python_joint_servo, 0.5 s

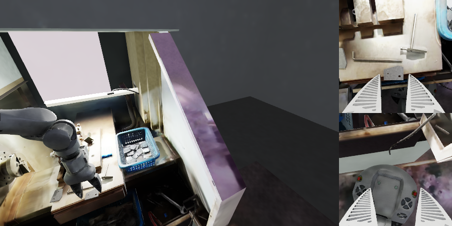R joints -87 5 -23 -119 -11 -73 -7, 200 -63 -207, 20 6 -98, 26 -97 0, 119. L joints -72 69 156 -102 -152 37 42, 412 382 30, 0 0 -100, 30 -95 0, 68. Base. Camera 54 26 647, 87 0 -50, -1 -100 -1
right.servo_j([-1.522, 0.088, -0.396, -2.080, -0.187, -1.282, -0.116])
right.gripper.move(0.119)
left.servo_j([-1.260, 1.198, 2.714, -1.772, -2.657, 0.642, 0.739])
left.gripper.move(0.068)
base.move(0.000, 0.000, 0.000)

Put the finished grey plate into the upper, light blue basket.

left.servo_j([-1.241, 1.186, 2.708, -1.754, -2.650, 0.641, 0.721])
base.move(0.000, 0.000, 0.001)
